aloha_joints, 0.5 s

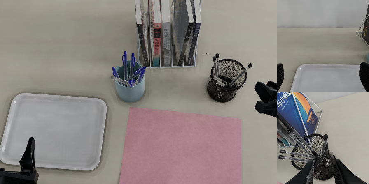R joints -26 86 -23 -72 -50 61, 330 -282 135, 79 40 -46, 22 -89 -39, 27. L joints -4 2 0 0 19 -1, 181 285 183, 96 -5 -26, -5 -100 0, 100. Camera 3 -4 853, 40 2 -92, 1 -100 -2
[-0.072, 0.030, -0.004, 0.000, 0.324, -0.021, 1.00, -0.454, 1.507, -0.396, -1.259, -0.866, 1.060, 0.27]

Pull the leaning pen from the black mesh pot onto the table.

[-0.072, 0.030, -0.004, 0.000, 0.324, -0.021, 1.00, -0.511, 1.666, -0.524, -1.394, -1.008, 1.165, 0.27]
